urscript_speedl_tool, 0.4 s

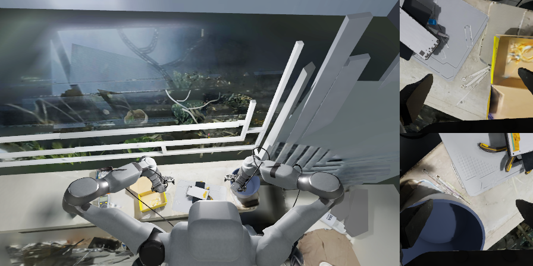R 204 1288 462, -23 97 3, -82 -21 53, 100. L -199 1301 456, 23 97 -1, -88 20 -43, 100. Camera 1470, 0 83 56, 100 -1 0

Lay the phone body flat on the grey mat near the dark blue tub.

speedl(in_tool([0.055, 0.083, 0.057, -0.06, -0.09, 0.69]), a=5) # right
rq_move(13) # right
speedl(in_tool([0.000, 0.000, 0.000, 0.00, 0.00, 0.00]), a=5) # left
rq_move(0) # left
